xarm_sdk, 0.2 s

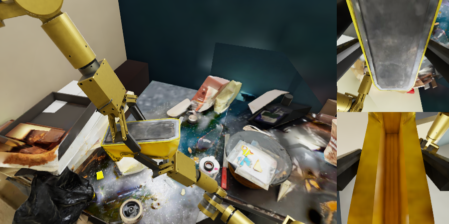R 336 122 438, 2 73 69, -100 1 2, 78. L 335 113 463, 0 -39 -92, 100 -1 0, 89. Camera -28 28 879, 75 2 -66, 3 -100 0
right.set_servo_cartesian([335.6, 122.4, 437.8, 1.6, 46.7, 90.5])
right.set_gripper_position(732)
left.set_servo_cartesian([334.7, 113.1, 463.4, 179.9, 22.8, 89.1])
left.set_gripper_position(832)

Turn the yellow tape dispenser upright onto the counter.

right.set_servo_cartesian([337.3, 118.6, 441.0, 1.6, 46.2, 89.5])
right.set_gripper_position(564)
left.set_servo_cartesian([337.9, 116.2, 459.5, 180.2, 27.8, 88.2])
left.set_gripper_position(850)
